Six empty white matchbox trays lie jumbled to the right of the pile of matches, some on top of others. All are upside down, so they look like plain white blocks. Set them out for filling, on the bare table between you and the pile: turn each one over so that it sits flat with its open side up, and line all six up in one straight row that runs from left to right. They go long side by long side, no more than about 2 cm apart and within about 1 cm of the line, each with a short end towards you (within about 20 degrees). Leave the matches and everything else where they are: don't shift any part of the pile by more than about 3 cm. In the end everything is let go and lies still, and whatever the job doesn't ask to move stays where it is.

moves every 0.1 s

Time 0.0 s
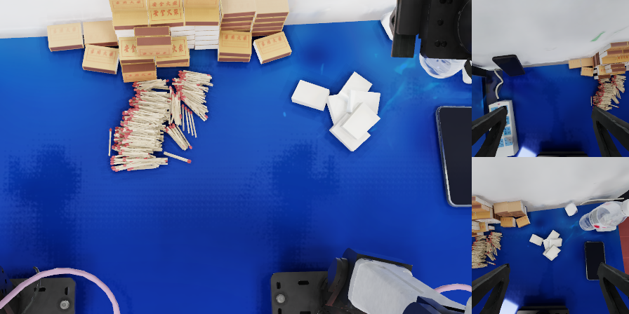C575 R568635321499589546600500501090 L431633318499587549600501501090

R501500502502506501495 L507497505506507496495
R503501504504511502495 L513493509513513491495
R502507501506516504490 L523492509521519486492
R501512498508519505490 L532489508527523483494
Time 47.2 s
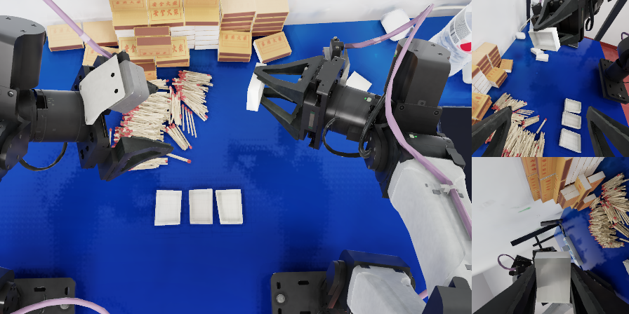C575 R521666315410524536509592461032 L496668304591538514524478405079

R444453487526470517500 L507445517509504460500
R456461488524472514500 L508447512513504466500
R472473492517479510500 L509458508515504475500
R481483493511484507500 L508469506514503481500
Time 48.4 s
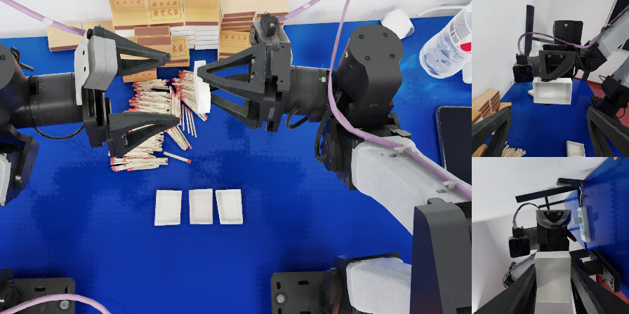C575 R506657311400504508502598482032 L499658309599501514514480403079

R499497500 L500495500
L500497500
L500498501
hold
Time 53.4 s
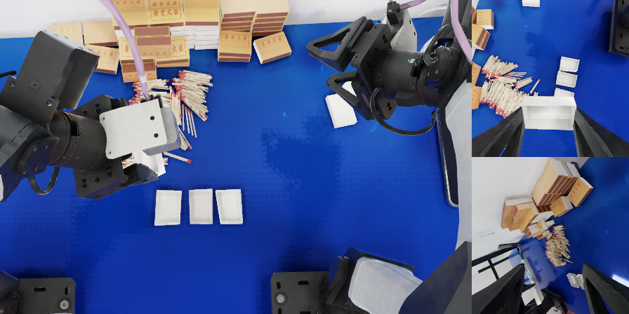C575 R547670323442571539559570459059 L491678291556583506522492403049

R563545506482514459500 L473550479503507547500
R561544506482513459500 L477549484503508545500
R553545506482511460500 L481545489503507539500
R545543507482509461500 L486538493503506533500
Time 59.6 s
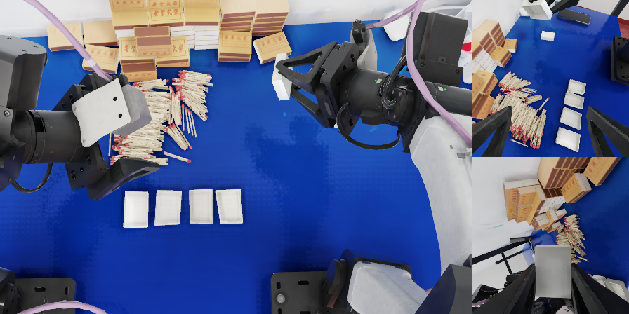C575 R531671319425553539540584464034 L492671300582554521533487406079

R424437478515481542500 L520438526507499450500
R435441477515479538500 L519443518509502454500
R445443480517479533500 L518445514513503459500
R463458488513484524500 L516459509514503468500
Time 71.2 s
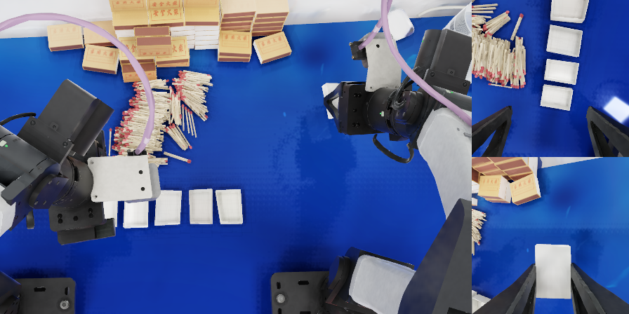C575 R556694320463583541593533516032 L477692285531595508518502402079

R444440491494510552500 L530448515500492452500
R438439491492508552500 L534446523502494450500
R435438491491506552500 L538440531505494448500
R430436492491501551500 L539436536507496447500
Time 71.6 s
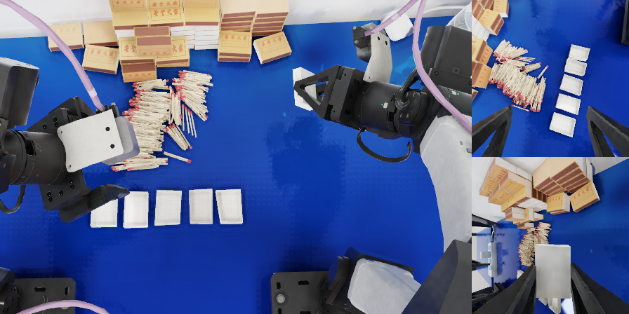C575 R540678318433562541569572505032 L483678294567572518531494405079

R429435493492498550500 L538433538508497447500
R430440487489494548500 L537436533506498448500
R433442483487491546500 L535439529504500450500
R443445484486490542500 L532442523507503454500
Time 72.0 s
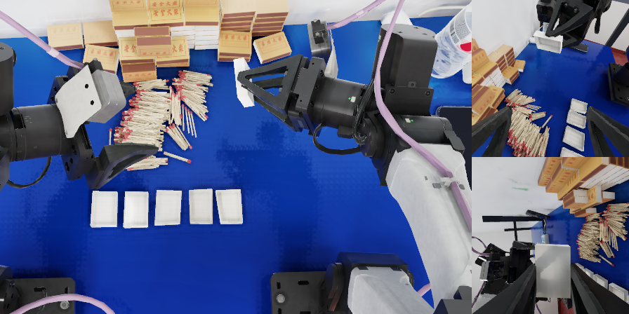C575 R518665314410531531532595495032 L491667304589536527535483408079

R453447485487489537500 L529440520512504457500
R468463489490491527500 L525455513513505467500
R479479491493492518500 L523470506511506474500
R490487494497495510500 L518476500510506481500
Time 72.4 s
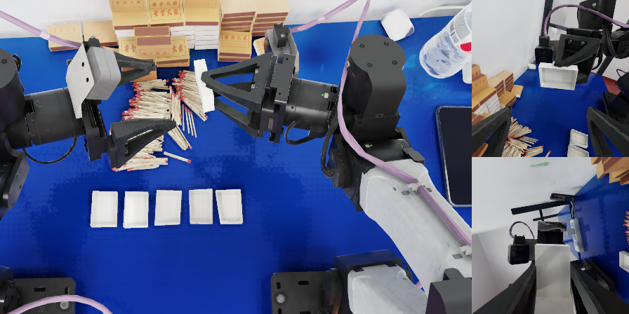C575 R507659310403512521508598481032 L497663309595513528530475408079

R495489495501497506500 L512476497510505486500
R498488496504498503500 L507473497511504490500
R499492495504498502500 L504476497510503494500
R499494495504498501500 L504486496506503496500
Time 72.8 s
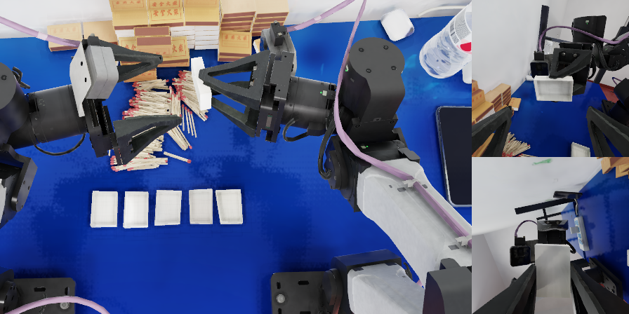C575 R507658310403509521505598479032 L498659309596504528528480406079

R499494495504498501500 L504491496503503497500
R499495496504498501500 L504492496503503498500
R500497497503499501500 L503496496502503499500
R500499498 L502498498
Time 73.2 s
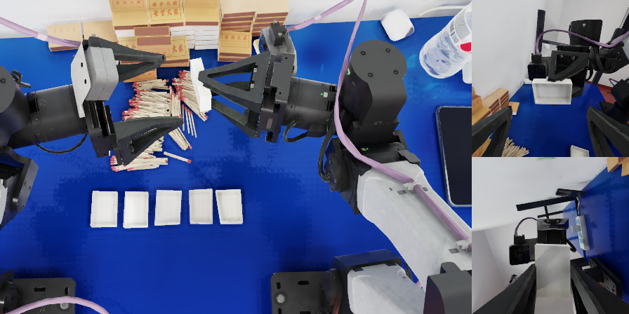C575 R506657309402508519504598483032 L499657308597501526525481405079

hold
hold
hold
hold
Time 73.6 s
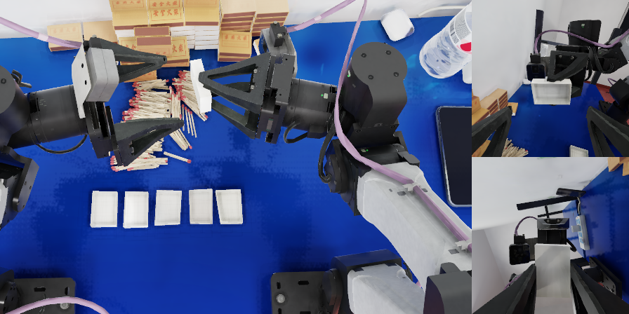C575 R506656309402507519504598483032 L499657308597501525525482405079

hold
L507498503497499498495
L514496505494499496495
L518496507496499497490
L518494510499497498493
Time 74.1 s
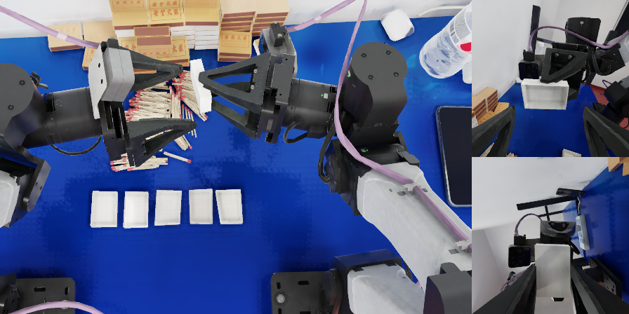C575 R506656309402507519504598483032 L504658307598501521521476405070

L514493510501496499500
L511494508502497499500
L505496507501497499500
L502497507
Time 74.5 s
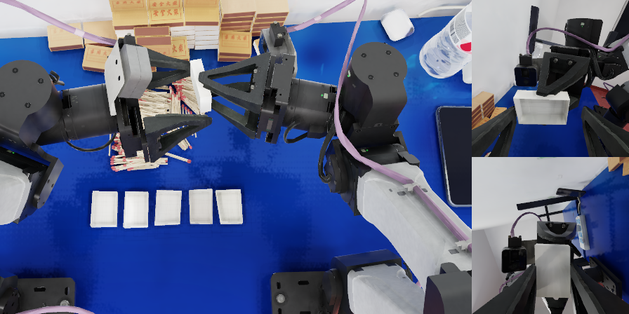C575 R506656309402507519504598483032 L507657308598501521520476405068

L500497506501497499500
L500496506
L500496505501498499495
L499496505501498500495
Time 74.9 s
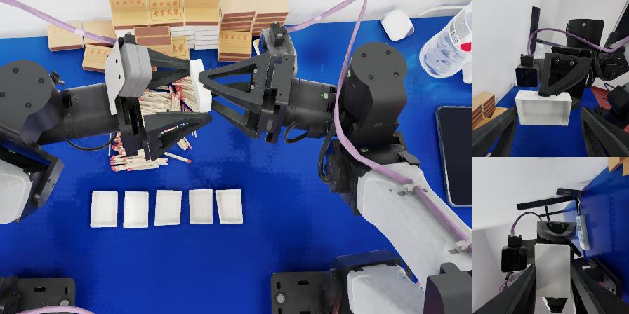C575 R506656309402507519504598483032 L508657308598500521521476405065

L499497504501498500490
L499498503501498500490
L499500502500499500490
L499500501500499500490
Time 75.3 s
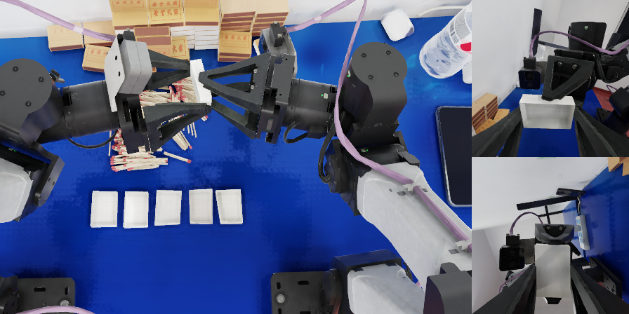C575 R506656309402507519504598483032 L508656309597500523523476405051

L500500500500500500490
L500500499500500500490
L500500499500501500490
L500500499500501500495
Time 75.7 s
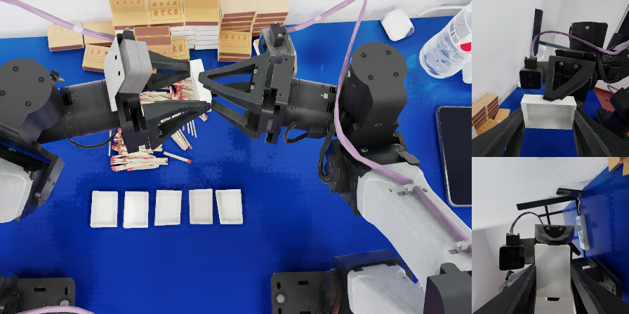C575 R506656309402507519504598483032 L507656309597500524523476406048

L500500499500501500495
R500500500500500500528 L500500499500500500495
R500500500500500500528 L500500499500500500505
R500500500500500500517
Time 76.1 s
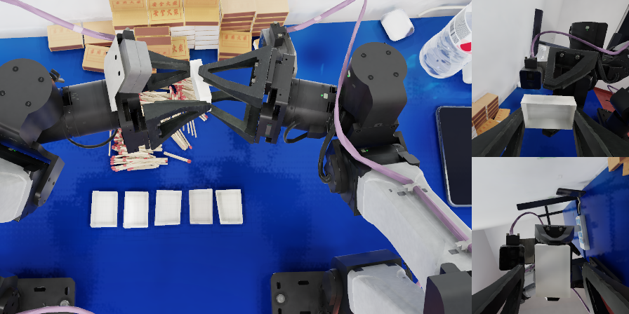C575 R506656309402507519504598483059 L507656309597500524523476406048

hold
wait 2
R505503499499498499500 L494504496499501501500
R510506497498497499500 L489509493497502503500
R516509497498498497500 L484517490495502508500
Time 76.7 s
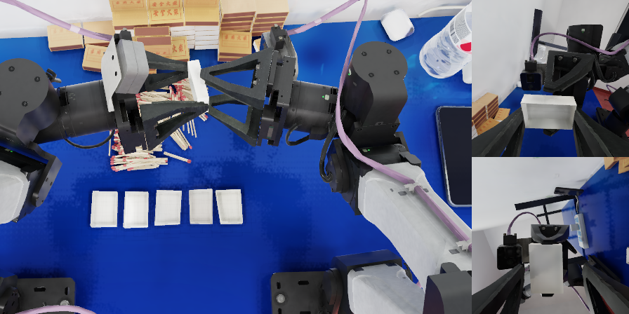C575 R508658309402509519505598481059 L506656309597501523523476406048

R521511499498499495500 L480526489493501513500
R524506500504502489512 L477528485496501522500
R526502501510503484512 L475530481499501529500
R536498497512504476506 L466533472498503539500
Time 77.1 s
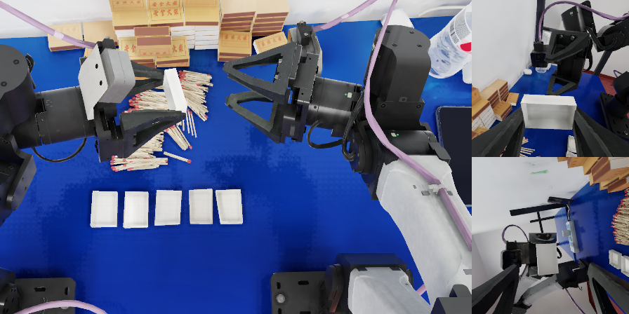C575 R516658311405518525515598486070 L499657306595516526528484405048

R545498495510505469500 L456542464494504547500
R554496493506506463500 L445555455488504555500
R560492491504505460500 L436561445485505560500
R564488492503504457500 L431561443486507563500
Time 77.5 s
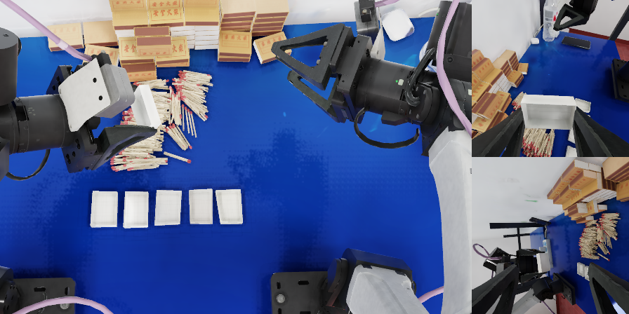C575 R533652317420543541546589496070 L489665302582550527534494406048

R564488493501503457500 L428560443488509564500
R560489492499502458500 L432561448489511561500
R559487494498502458500 L438559456491512556500
R557485496497501458500 L450556465492513550500
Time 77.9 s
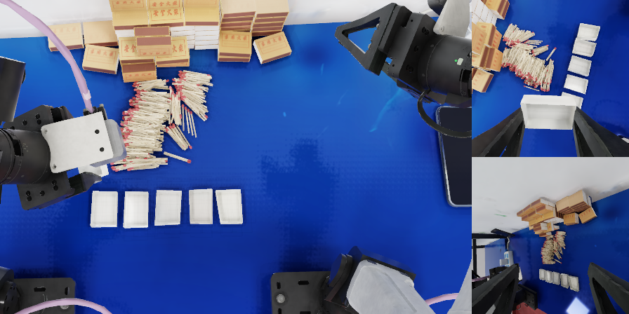C575 R552644319448569549579561498070 L473679291545587519527506404048

R556483498496501458500 L458554473493514546500
R550485498494501458500 L468553477491513540500
R546486497494501459500 L475548481491512535500
R532490496493499464500 L483538487493509525500
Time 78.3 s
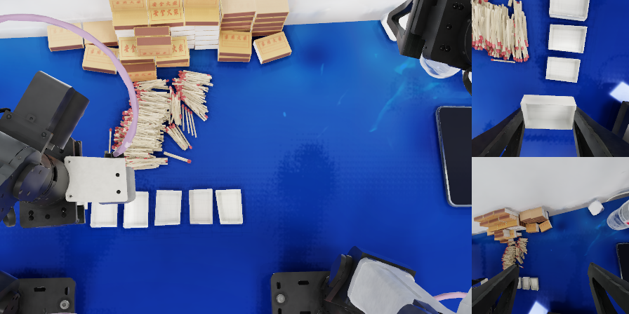C575 R566637321481584551597524496070 L466694284511599506508505400048

R522492497493498470500 L489530491495507518500
R510496498494497479500 L491523492496503510500
R504498498495497486500 L492524489495501507500
R502500498497498492500 L491518489495499505500
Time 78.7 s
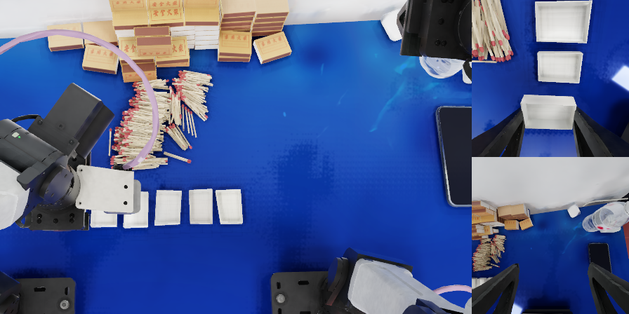C575 R568635321497588548600503500070 L465701284502600504502504400048

R502499498498499496500 L493512489495499504500
R503499498 L495506492496499503500
R501499498 L494506491496499503500
L493506490495499503500
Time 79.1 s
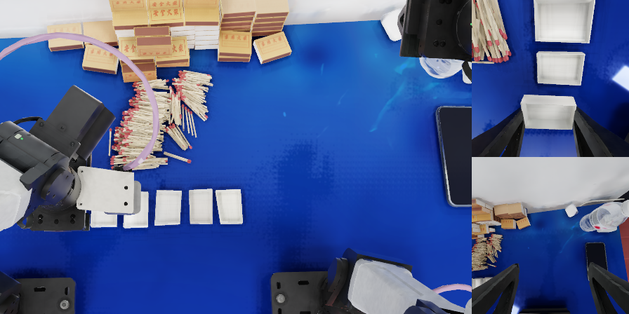C575 R568635321499588547600501500070 L465702284502600504502504400048

L493506489495499503500
L493505490496499503500
L495503492497499502500
L497501494498500502500
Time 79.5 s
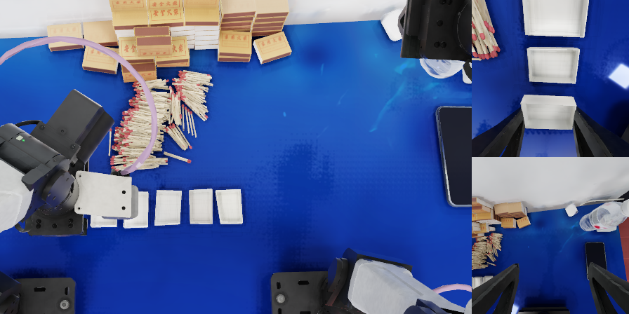C575 R568635321499588547600501500070 L464703282500600502503502400048

L498500497
L499500498
hold
hold
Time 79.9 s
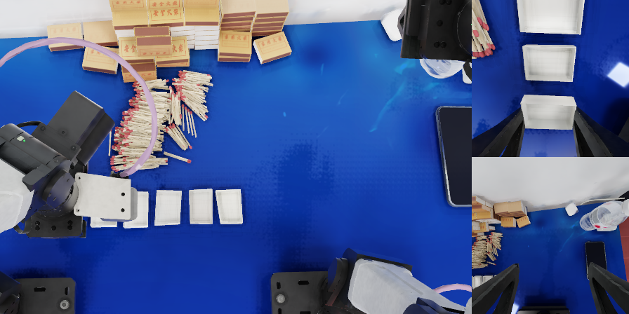C575 R568635321499589546600501500070 L464704281499600501503501400048

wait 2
L503506504502500499500
L505513509503500497500
L504516508503500498500
L504514507503500498500
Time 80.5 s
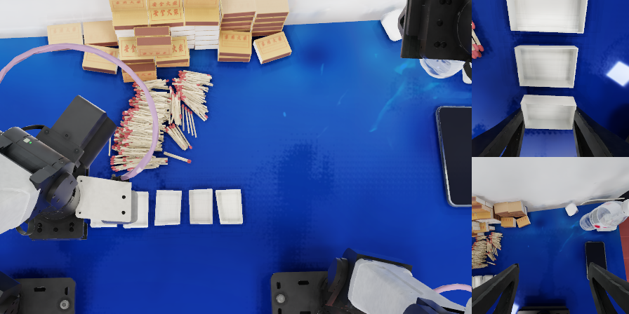C575 R568635321499589546600501500070 L463707281499600500503500400048

L504509506503500498500
L503507505502500498500
L502504504
L502502504
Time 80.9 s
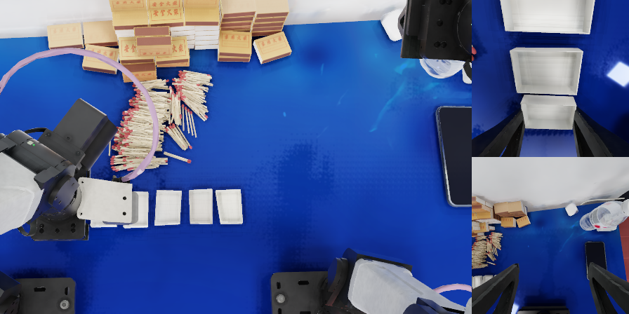C575 R568635321499589546600501500070 L463709281499600500503500400048

L502501504
L502501503
L502501503
L502501503
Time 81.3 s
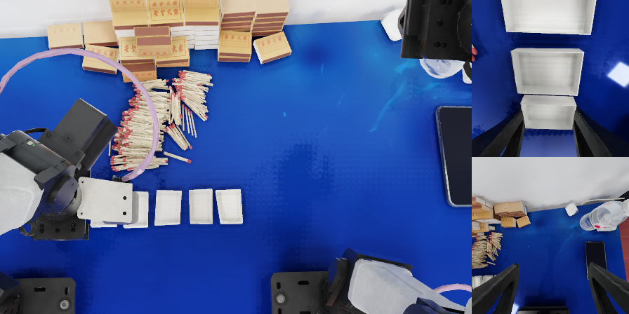C575 R568635321499589546600501500070 L464710281499600500503500400048

L502500502501500499514
L501501501501500499514
L501500501500500499509
hold
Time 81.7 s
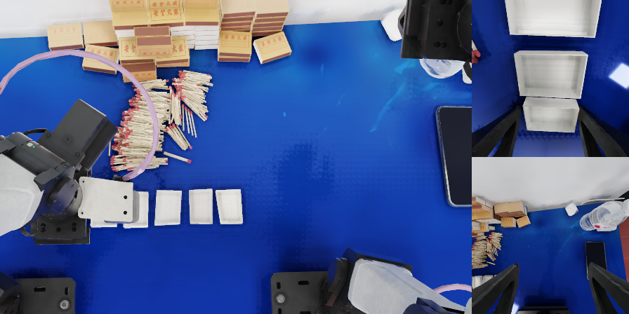C575 R568635321499589546600501500070 L464710282500600502503502400061

hold
hold
L497493494497501501500
L493488489494501503500
L491477488494502504500
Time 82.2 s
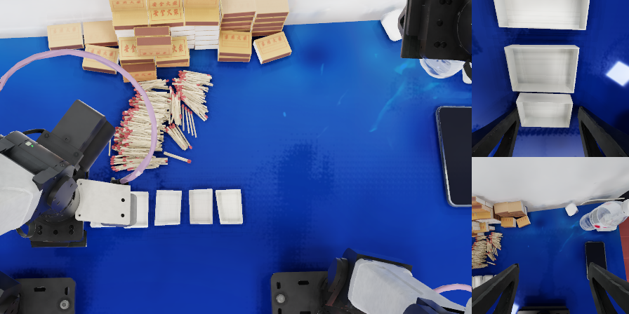C575 R568635321499589546600501500070 L463709280498600498502498400061

L491467489494502503500
L489453493495503502513
L484443494494504502513
L480436499495505502507
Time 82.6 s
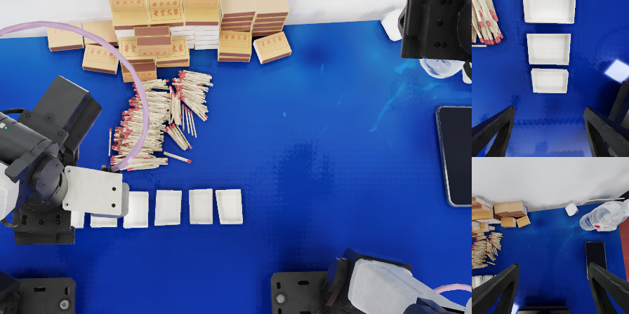C575 R568635321499589546600501500070 L461694282499600499502499400073

L477435501495506501500
L473439504495505501500
L471442507496505501500
L474453510498503500500
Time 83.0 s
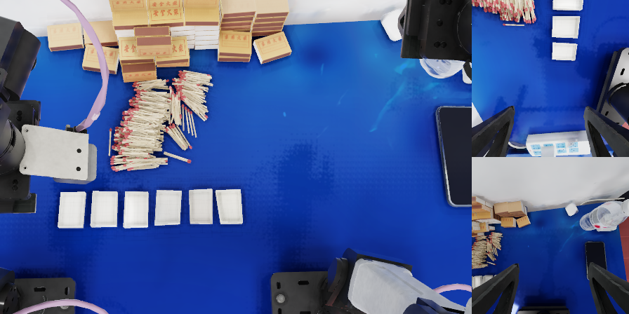C575 R568635321499589546600501500070 L453674289500600501503501400073

L478464512499500500500
L487481505
L495491499498502501500
L500496495498503500500
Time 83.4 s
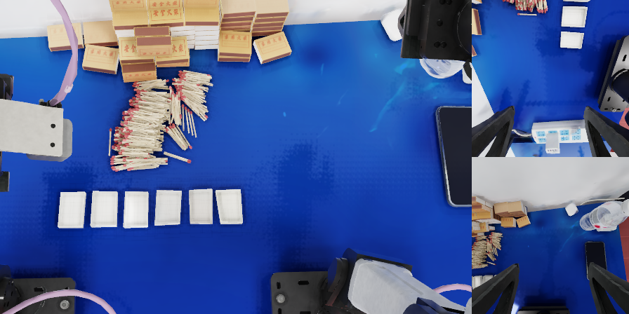C575 R568635321499589546600501500070 L448668292500600501504501400073

L500497496
L500497497
L500497497
L500497498
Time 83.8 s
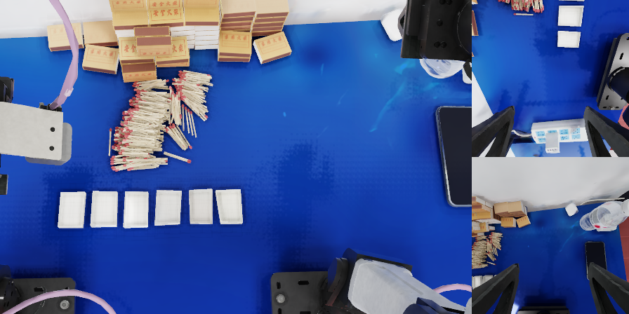C575 R568635321499589546600501500070 L448668291500600500503500400073

L501497499
L501497500
hold
hold
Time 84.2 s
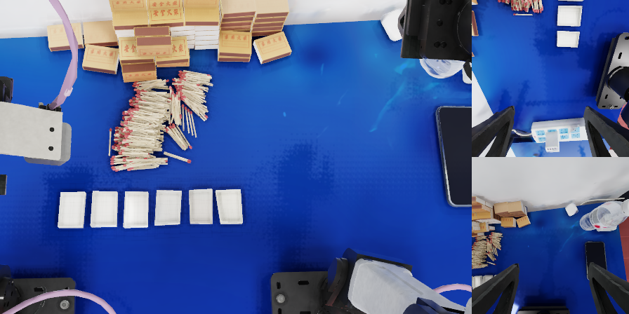C575 R568635321499589546600501500070 L448667291500600500503500400073

hold
hold
hold
hold
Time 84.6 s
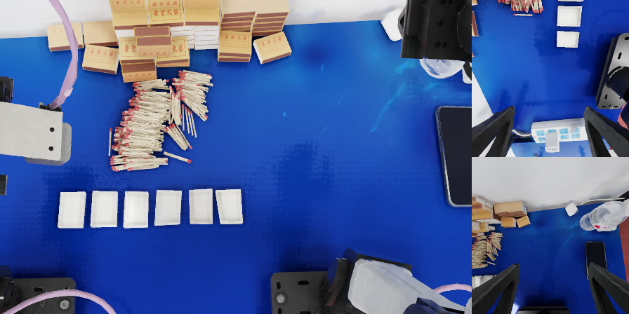C575 R568635321499589546600501500070 L448667291500600500503500400073

hold
hold
hold
hold
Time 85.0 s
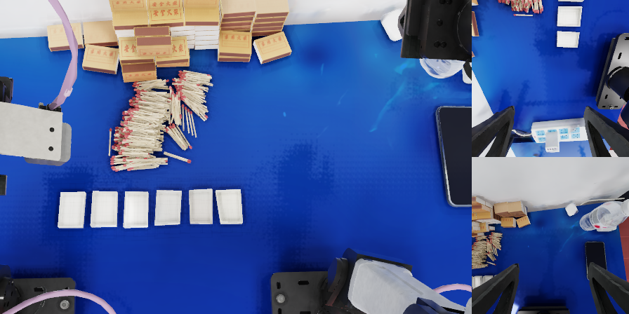C575 R568635321499589546600501500070 L448667291500600500503500400073

hold
hold
hold
hold
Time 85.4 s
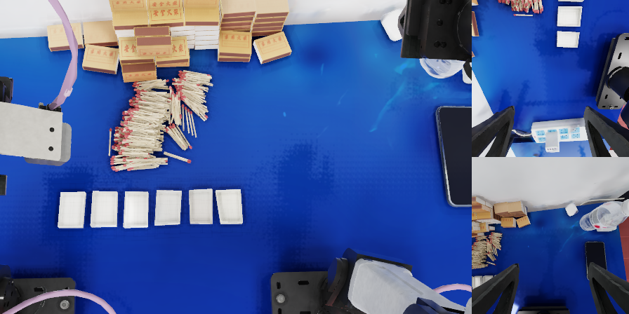C575 R568635321499589546600501500070 L448667291500600500503500400073

done
